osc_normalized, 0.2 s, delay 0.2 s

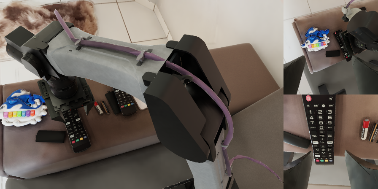R 287 45 56, 6 3 -100, 16 -99 -2, 56. L 340 208 279, 56 -43 -71, -29 -90 31, 82. Camera 68 5 578, 39 -26 -88, -30 -94 15

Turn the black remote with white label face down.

[0.004, 0.002, 0.000, 0.000, 0.000, 0.000, -0.29, -0.002, -0.001, 0.002, -0.002, 0.005, -0.002, -0.89]
